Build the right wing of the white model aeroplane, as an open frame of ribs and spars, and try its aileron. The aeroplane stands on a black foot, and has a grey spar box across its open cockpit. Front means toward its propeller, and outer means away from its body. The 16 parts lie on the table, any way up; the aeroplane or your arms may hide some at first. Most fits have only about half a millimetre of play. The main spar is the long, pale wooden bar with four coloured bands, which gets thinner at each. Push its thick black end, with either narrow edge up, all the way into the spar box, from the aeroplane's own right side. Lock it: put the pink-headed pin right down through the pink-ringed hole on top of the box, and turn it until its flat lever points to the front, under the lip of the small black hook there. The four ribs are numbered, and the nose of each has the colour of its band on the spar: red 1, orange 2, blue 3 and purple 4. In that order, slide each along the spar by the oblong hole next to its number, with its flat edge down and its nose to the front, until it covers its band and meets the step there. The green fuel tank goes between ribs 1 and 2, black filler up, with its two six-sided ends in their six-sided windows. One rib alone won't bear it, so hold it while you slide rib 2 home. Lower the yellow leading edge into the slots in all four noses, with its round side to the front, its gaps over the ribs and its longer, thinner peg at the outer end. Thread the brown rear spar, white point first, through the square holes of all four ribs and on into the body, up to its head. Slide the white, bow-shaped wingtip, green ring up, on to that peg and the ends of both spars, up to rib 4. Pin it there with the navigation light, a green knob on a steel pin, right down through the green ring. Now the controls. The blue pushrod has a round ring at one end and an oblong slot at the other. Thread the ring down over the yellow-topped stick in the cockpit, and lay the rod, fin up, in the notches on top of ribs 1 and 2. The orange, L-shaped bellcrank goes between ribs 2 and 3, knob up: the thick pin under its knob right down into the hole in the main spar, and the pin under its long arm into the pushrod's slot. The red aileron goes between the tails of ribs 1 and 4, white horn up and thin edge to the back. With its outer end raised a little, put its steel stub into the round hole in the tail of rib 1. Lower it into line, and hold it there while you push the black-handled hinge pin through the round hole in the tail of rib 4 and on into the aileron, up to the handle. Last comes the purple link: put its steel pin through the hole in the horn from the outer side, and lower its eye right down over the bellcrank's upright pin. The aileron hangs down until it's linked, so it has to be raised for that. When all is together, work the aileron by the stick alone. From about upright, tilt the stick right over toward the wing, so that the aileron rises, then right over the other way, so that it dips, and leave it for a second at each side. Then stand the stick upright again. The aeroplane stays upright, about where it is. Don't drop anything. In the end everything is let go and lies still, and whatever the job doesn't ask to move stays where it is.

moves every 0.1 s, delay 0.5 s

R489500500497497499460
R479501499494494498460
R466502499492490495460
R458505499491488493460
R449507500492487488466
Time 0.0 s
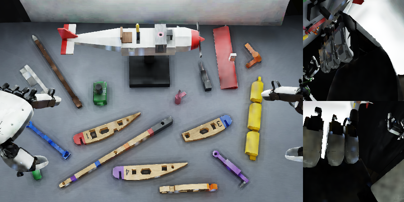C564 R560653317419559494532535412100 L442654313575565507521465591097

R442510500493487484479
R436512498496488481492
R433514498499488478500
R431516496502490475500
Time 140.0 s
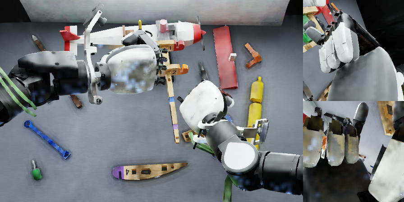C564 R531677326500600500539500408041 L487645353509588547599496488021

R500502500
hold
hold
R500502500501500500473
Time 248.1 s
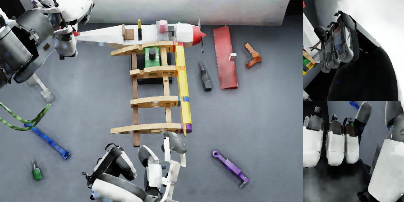C564 R485655303499578562600502499025 L451644362540592502534483592056

L500499501
hold
R499500499 L479506487503509506479
R499499499 L459513474506518512479
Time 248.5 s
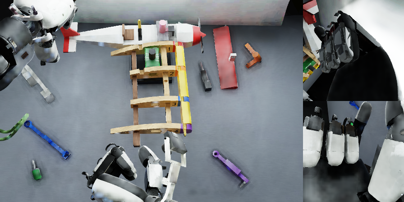C564 R485656303500578562600502499025 L445643361538592503535482592056

L445522476505519516487
L442525486503517517495
L453530499502515517500
L465534506501514515500
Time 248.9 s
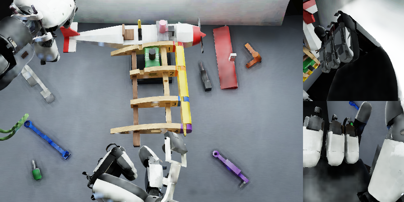C564 R485656303500579562600501499025 L446643361538592504535482592056

L482533509500511511500
L492530510499509508500
L497523509499506505500
L499519507499505504500
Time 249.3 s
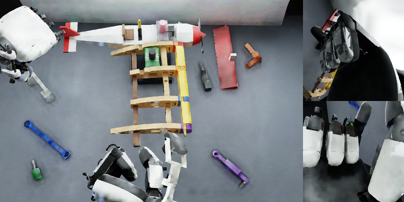C564 R485656302500579561600501498025 L429652353519598501563487576040

L499512503499502503500
L500506501
L500502500
hold
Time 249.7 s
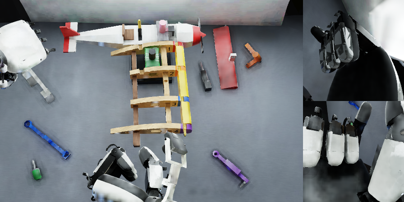C564 R485656302500579561600501499025 L421662356504600501574497567040

hold
hold
hold
L500508500
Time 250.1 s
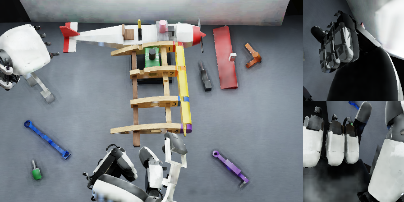C564 R485656302500579561600501499025 L421666358501600500577499564040

L500516500
L501522499
L503523499
L504519500
L503515500
